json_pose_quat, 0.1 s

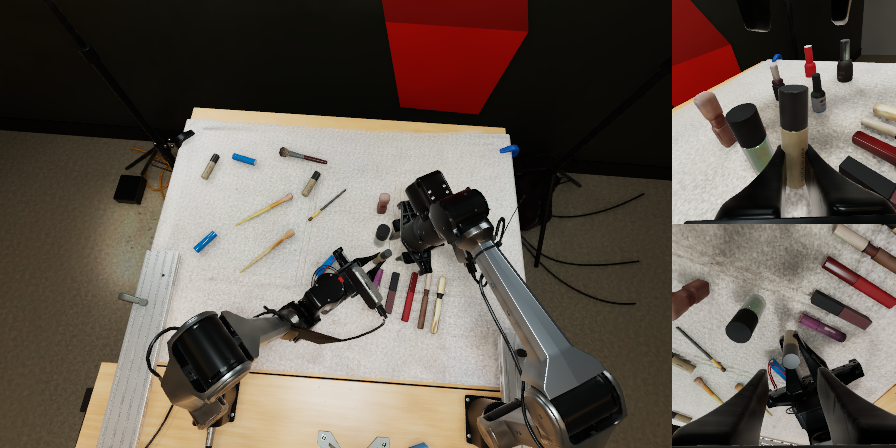R 316 -72 159, -1 26 -96, -94 -32 -8, 38. L 312 -40 64, 66 -71 -25, -75 -64 -17, 12. Camera 80 47 904, 35 2 -94, 8 -100 1
{"right": {"position": [0.316, -0.072, 0.159], "rotation": [0.105, -0.809, 0.572, 0.080], "gripper": 0.038}, "left": {"position": [0.312, -0.040, 0.064], "rotation": [0.195, 0.695, -0.377, 0.580], "gripper": 0.012}}

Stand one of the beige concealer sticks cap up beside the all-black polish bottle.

{"right": {"position": [0.316, -0.069, 0.152], "rotation": [0.105, -0.809, 0.572, 0.081]}, "left": {"position": [0.311, -0.040, 0.064], "gripper": 0.000}}
